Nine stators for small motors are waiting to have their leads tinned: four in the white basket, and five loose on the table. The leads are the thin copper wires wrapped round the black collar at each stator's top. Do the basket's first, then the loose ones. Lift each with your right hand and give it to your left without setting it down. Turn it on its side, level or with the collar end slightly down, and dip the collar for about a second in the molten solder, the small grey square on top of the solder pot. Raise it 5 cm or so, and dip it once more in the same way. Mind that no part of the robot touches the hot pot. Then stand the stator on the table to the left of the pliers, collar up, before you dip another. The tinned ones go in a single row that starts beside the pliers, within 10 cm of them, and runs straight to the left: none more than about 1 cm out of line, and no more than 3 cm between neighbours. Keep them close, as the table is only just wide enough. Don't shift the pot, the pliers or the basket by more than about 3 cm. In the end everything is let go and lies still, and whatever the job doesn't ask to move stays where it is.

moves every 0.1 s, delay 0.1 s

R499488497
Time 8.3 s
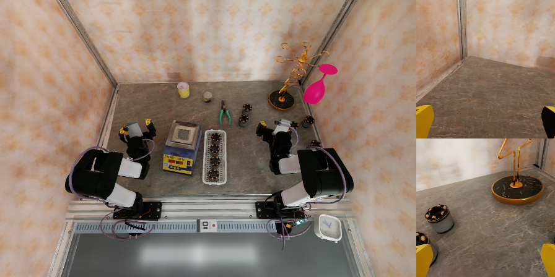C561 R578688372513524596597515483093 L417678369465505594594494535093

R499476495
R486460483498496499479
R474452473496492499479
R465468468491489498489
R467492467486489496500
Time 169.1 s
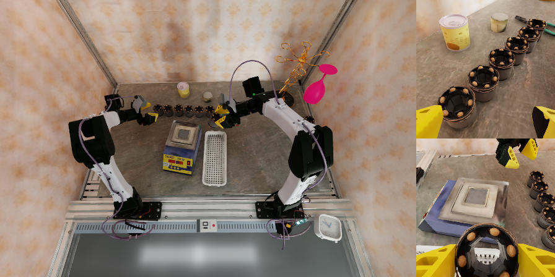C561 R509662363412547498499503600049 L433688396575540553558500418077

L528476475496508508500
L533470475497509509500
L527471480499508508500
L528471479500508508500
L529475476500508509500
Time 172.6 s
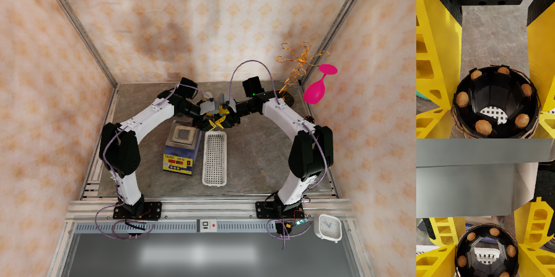C561 R509662363412548499500502600049 L508669364577563501501501400053

R500500497 L498501497499499502460
R500500497 L499501498500499502460
R500500498 L499501498500499502460
R500500498 L499501498
R500500498
hold
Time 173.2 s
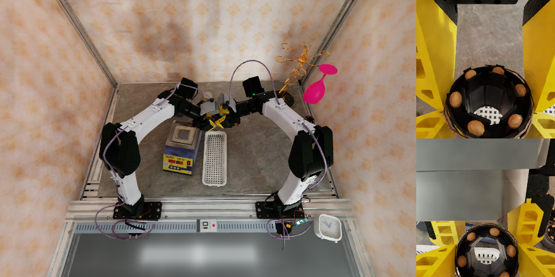C561 R509662363412548499500502600049 L509670364577564501501500400049

hold
R500500499500500500516
R500500499500500500516
R500499499500500500515
R500503501 L502493501501502496490
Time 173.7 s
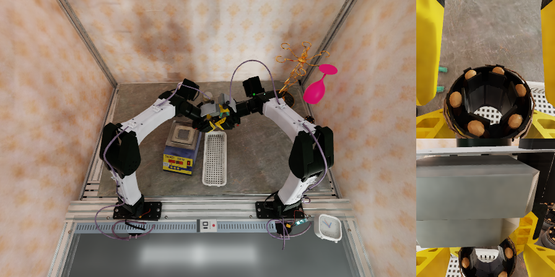C561 R509660362412547498499502600063 L507672363573569502503499400049

R501506503 L503490502501502494490
R501507503 L504490501501503494490
R512506504501503498500 L501494497499503496490
R523504504503506498500 L498499494498502499490
R537503506505509498500 L490503493498502505490
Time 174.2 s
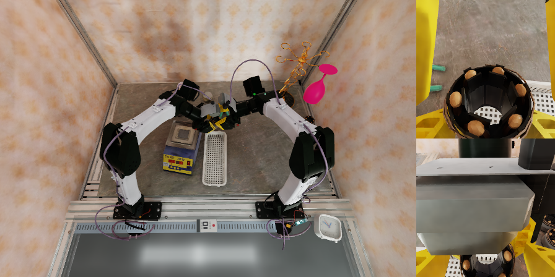C561 R509660362411546498499502600064 L507672362573569501503498400049

R548502507508512497500 L482506491498503510490
R550502508509512497500 L477507490499504513490
R549507508508514495514 L476500497505506514490
R548511508505516495514 L476492504510508514490
R548514507503517494507 L477488508512509513490
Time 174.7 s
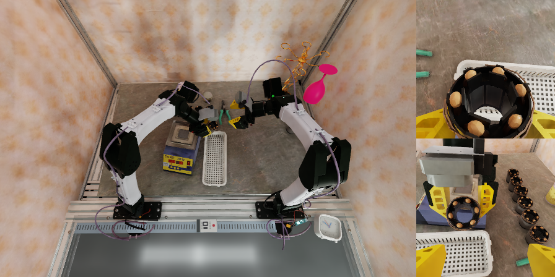C561 R525657364412546515514494599074 L503675358565576496499496400049

R549515508500521494500 L474490509514510515490
R549516509497524494500 L471494507514511518490
R536516507496519496500 L475498505511509516490
R537516508495521496500 L475498505511509517490
R541518509494523496500 L474497505512510518490
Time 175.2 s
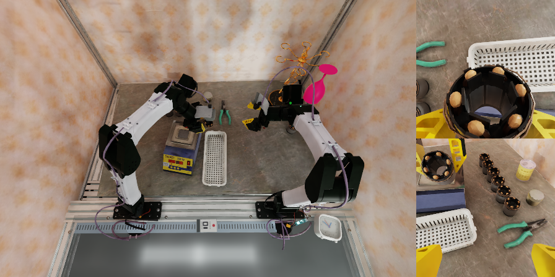C561 R541658365420548535536492593077 L496670361553585502487510401049

R549520509493528495500 L470497505513511522490
R553520511493529495500 L468497504514512525490
R553522511494529495500 L467499502513512527490
R553524511494529496500 L467500501513512527490
R541522508495523496500 L474499499510510522490
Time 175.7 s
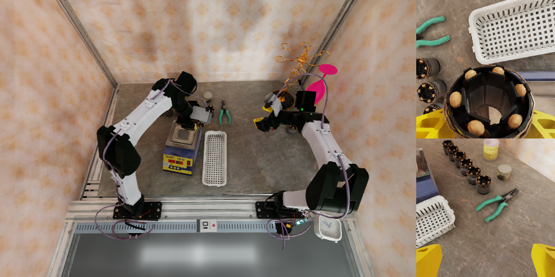C561 R557662368435553554562497578077 L488670363534593511473521406049

R541521509495522496500 L475497500511510522490
R544522509496523496500 L474495500512510522490
R541522508496521496500 L476493500511508520490
R543524507496522496500 L475492499511508521490
R545524507497523495500 L472492498511508522490
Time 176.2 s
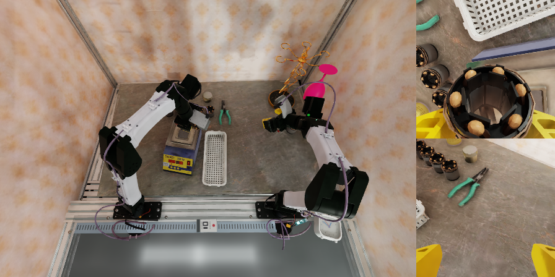C561 R570668370450558565579500561077 L483671363516597518458523412049

R543524506497521495500 L473492497511508521490
R546526506497522495500 L472493497511508522490
R547527508497523495500 L473494497511508523490
R546528507496522496500 L474494499511508522490
R548532507495523496500 L475494499511508522490
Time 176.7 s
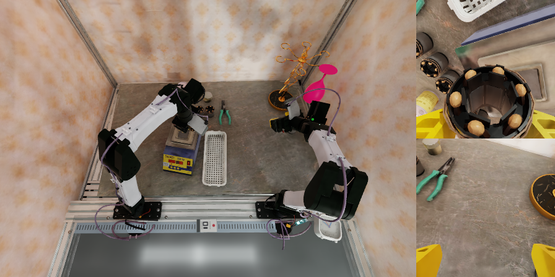C561 R582673372467560573591498542077 L479671362501596527446523419049

R550536507494524496500 L474492500512508523490
R548538505494523496500 L476491502513507522490
R545539503494522497500 L477490504513507521490
R540536501494519498500 L478489506514506520490
R537533500494517498500 L479488507514506518490
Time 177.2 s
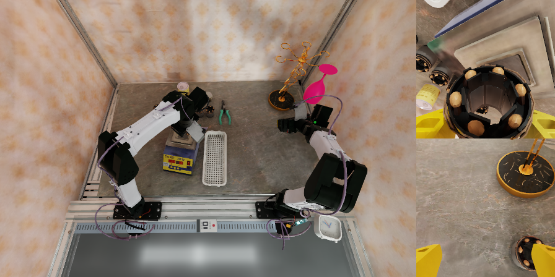C561 R595681374485564575598498521077 L474673360486593533435517426049

R532530499495515498500 L481487507513505517490
R528528498495513498500 L483486508512504515490
R524527497495512498500 L484486508511503513490
R522527496494510499500 L484488506510503512490
R520527495494510499500 L485488505509503512490
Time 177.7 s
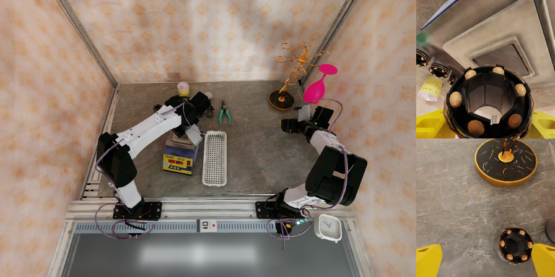C561 R602686375493566575600499510077 L472673360479589540429514431049

R519527494494509499500 L486487505509503512490
R518525495495509499500 L486487505509503511490
R518526494495509499500 L485488504509502511490
R517524494495508499500 L485488504508501511490
R515523493495507499500 L487487505508501510490
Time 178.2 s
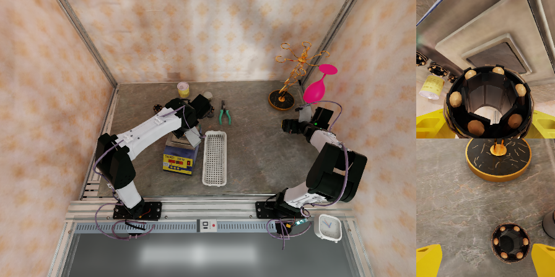C561 R605689376496567574600500505077 L471673360476587543427513433049

R514520494495506498500 L488487506508501509490
R513519494495505498500 L488487506507501509490
R512519494495505498500 L487487505507501508490
R512519494496505498500 L488488505506500508490
R510516494496504498500 L490490504506500506490
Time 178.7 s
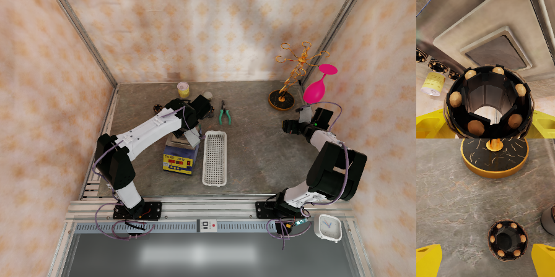C561 R606691375498569573600500503077 L470672360474585545425512435049

R506510496498503499500 L492493503504499505490
R503503499 L495497502502499504490
L497499501
hold
hold
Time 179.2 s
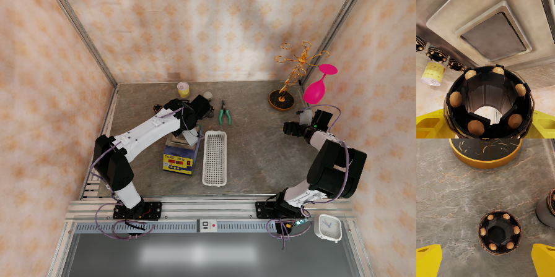C561 R608694374501570571600499500077 L468670361470582549425512435049

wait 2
L501513501498498501490
L501526502496496502490
L501534502494495504490
L500541501492494506490
L499536500493495505490
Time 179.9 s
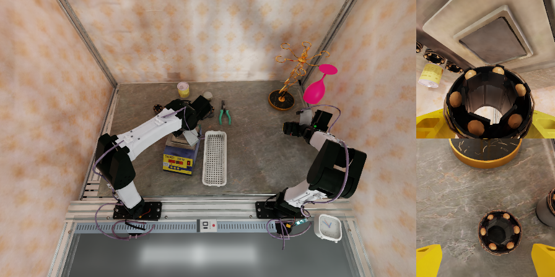C561 R608694374501570571600499499077 L469673362468582547426509434049

L499525500495496503490
R503504504498499500500 L499516499497497501490
R506508509497499501500 L499513500498498501490
R509511514496499501500 L499512500
R511506519 L499512500
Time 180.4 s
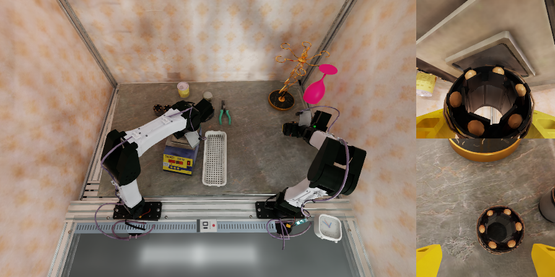C561 R609698374500573569600501499077 L469677362465582544427506432049

R510502518499498499500 L499511500
R508503515 L499510500
R505504512498498499500 L500505500
R503505510498497499500 L500504500
R503500509500497498500 L500489499502503498490
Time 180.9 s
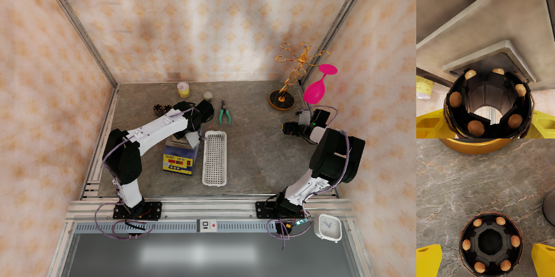C561 R611703378499576565600503498077 L469679362464583543427504431049

R502496507500497498500 L500474499504505496490
R502494506501497498500 L500473499505505496490
R502493507501497498500 L499459498508507494490
R502493507501497498500 L500446498510509492490
R502493507501498498500 L499447498510508492490
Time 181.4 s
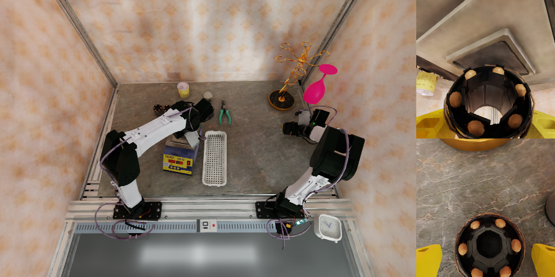C561 R612704379499576565600503499077 L469675362466582546426507433049

R501495504 L500455499509506493490
L501464500507505494490
R498501499 L502486501503501497490
R498501499 L501502501500498499490
L501517501497496501490
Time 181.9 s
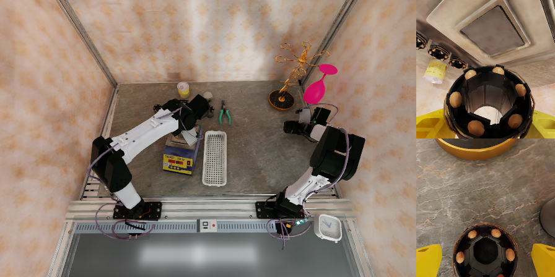C561 R612703380499576566600501500077 L468668361471581551424513436049

L501531502494494504490
L501527501494495503490
L500523500495496503490
L500515499497497501490
R500500500500500500460 L500509499
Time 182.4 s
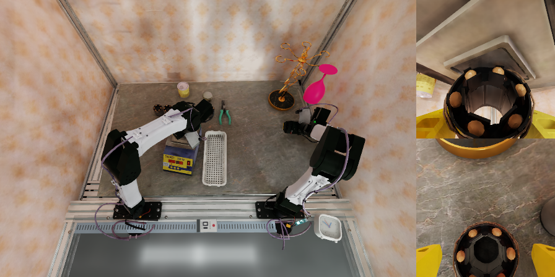C561 R612703380499576565600501500077 L469678362464582544427505432049

R500500500500500500460 L500507499
R500500500500500500460 L500506499
R501500500500500500460 L500506499
R501500500500500500460 L500505499
R501500500500500500460 L500504498
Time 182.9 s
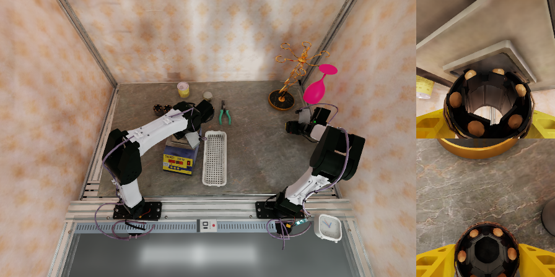C561 R612703380498576565600501501050 L469679362464582544427505431049

R500493500502501499490 L500504498
R500487499503501499490 L500504498
R500476496506502498490 L506494499500503495490
R500466493509503497490 L511484499502505490490
R497455484511503497490 L506476504503504483490
R495445479515503497490 L501468509504502476490
R488443479516499498490 L496467514504500472490
R480448480515495501490 L491467518504498471490
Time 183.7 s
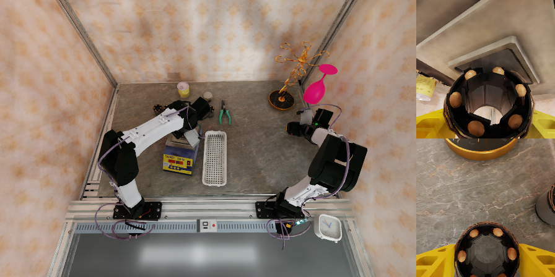C561 R610695374501573568600499499050 L468678363472586542430512430049

R479461487512494502490 L496473513504500477490
R469471490510488504490 L498477513503500476490
R461475493509483504490 L498477514503499474490
R467478495508485503490 L501475512504501477490
R463476497509483502490 L498471516506499476490
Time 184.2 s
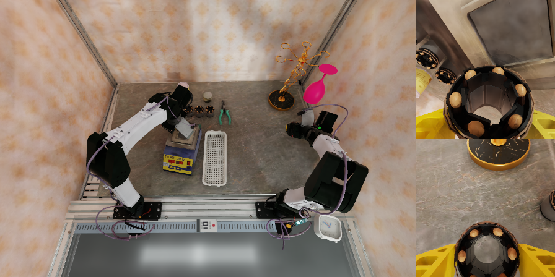C561 R603687368493569572600503506050 L461677368489592537442525422049

R459474498510482502490 L499469517507499473490
R454473498510479502490 L497469519507498469490
R451472497511477503490 L493467522508496468490
R451473496510477503490 L496466523509497467490
R451472497510477503490 L499464524509497467490
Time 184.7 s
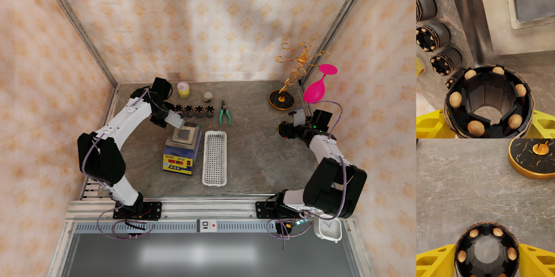C561 R590684367477567570596506526050 L453677375507594535460534415049

R451470497511477503490 L500464525510497466490
R452467498512477503490 L499465527510497466490
R453463499513477504490 L499467530510496466490
R454461500514477504490 L499471531509497466490
R453459501514477504490 L498475533509497466490
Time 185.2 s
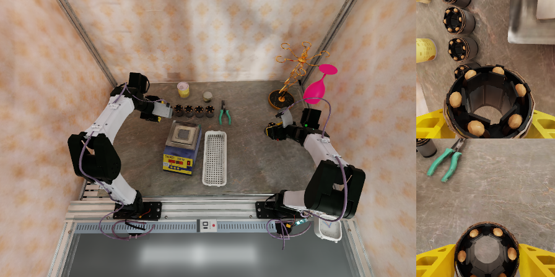C561 R574683365458566562587510548050 L444675382530587539485544412049

R452460500513477505490 L497476534509497466490
R452462499512477506490 L496471536511497465490
R452465497511477506490 L497467538513498464490
R452469496510476506490 L496464540515499464490
R452472496509476507490 L495461541517500464490
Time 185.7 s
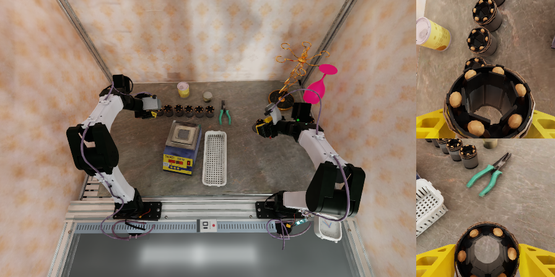C561 R559676365442561553572508569050 L436679391550575543513543410049

R454475495507477507490 L490465540515499467490
R455475494507477508490 L485469538513497470490
R465476495507482507490 L491467530513499477490
R464475494506482508490 L489467530513499477490
R461475493506480508490 L487466533514499476490
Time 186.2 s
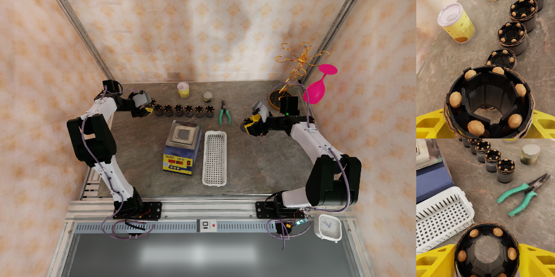C561 R545673364429559540554509583050 L427685401562560551537535414049

R455474493505478508490 L482471536513497473490
R453474491505476509490 L477476536511496472490
R454474490505477509490 L480476534512497472490
R455475490505477509490 L484473534515500473490
R458475490505479509490 L494478523512502478490
